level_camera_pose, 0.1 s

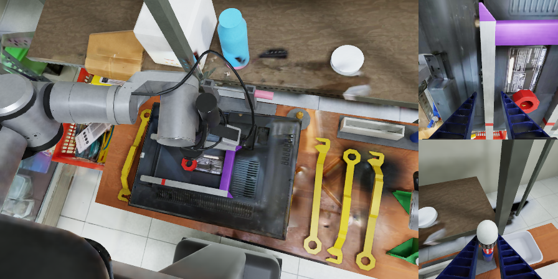R 408 676 199, 42 48 77, 88 -1 -48, 29. L -172 723 186, -5 100 1, -19 0 -98, 40. Camera 854, -19 95 25, 98 20 0
R602669300542548577588499452029 L457681296495600501481500402040

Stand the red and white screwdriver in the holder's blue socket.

R602670300542548577588499453000 L457681296495600501481500402041
